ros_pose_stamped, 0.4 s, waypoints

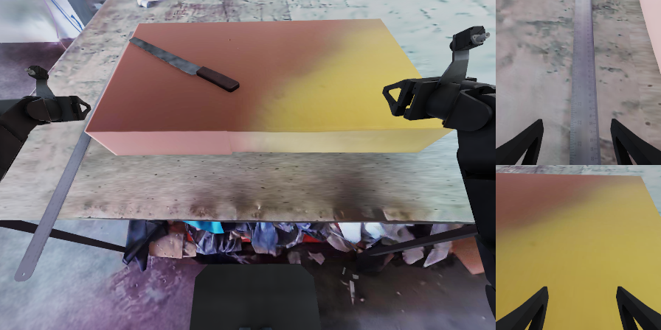R 574 -303 214, 88 12 -46, 13 -99 -1, 63. L 689 556 61, 75 4 -66, 6 -100 1, 63. Base. Camera 221 24 503, 50 1 -86, 0 -100 -1
right_pose: {position: {x: 0.5736, y: -0.3028, z: 0.2140}, orientation: {x: -0.853, y: -0.056, z: -0.517, w: 0.038}}
right_gripper: {position: 0.0633}
left_pose: {position: {x: 0.6885, y: 0.5563, z: 0.0607}, orientation: {x: -0.909, y: -0.027, z: -0.415, w: 0.008}}
left_gripper: {position: 0.0627}
base: {forward: 0.0000, left: 0.0000, turn_left: 0.000}

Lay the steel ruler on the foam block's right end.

right_pose: {position: {x: 0.5738, y: -0.3025, z: 0.2140}, orientation: {x: -0.853, y: -0.056, z: -0.517, w: 0.038}}
right_gripper: {position: 0.0643}
left_pose: {position: {x: 0.6997, y: 0.5568, z: 0.0582}, orientation: {x: -0.912, y: -0.025, z: -0.409, w: 0.013}}
left_gripper: {position: 0.0638}
